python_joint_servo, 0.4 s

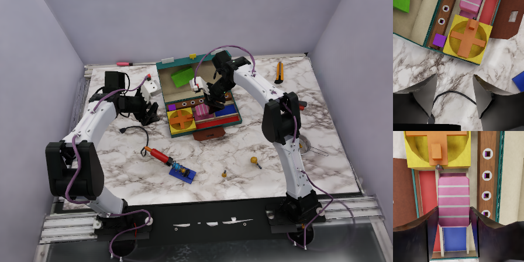R joints 24 138 127 -65 -36 -72, 438 -29 74, -8 62 -78, 99 17 3, 52. L joints -3 93 69 -32 43 45, 376 189 141, 36 -69 -62, -88 -47 1, 60. Camera -127 40 890, 48 -1 -88, -5 -100 -2
right.servo_j([0.421, 2.413, 2.208, -1.132, -0.635, -1.264])
right.gripper.move(0.052)
left.servo_j([-0.061, 1.630, 1.212, -0.566, 0.743, 0.785])
left.gripper.move(0.060)

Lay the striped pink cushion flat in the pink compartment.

right.servo_j([0.410, 2.423, 2.182, -1.107, -0.698, -1.261])
right.gripper.move(0.011)
